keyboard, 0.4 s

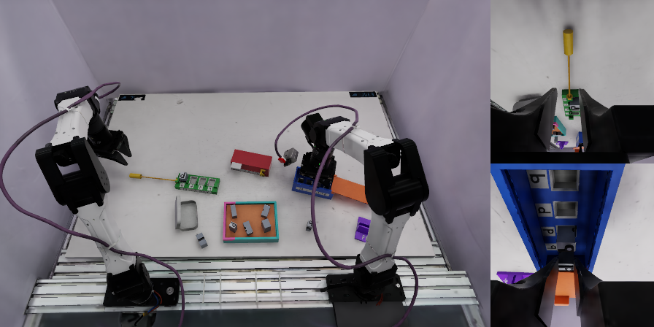R 241 829 493, 1 100 1, 27 -1 96, 19. L -402 765 548, 0 100 1, 17 -1 98, 30. Camera 881, -2 83 56, 100 2 0

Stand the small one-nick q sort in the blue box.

R> d3 f5 w3 x19
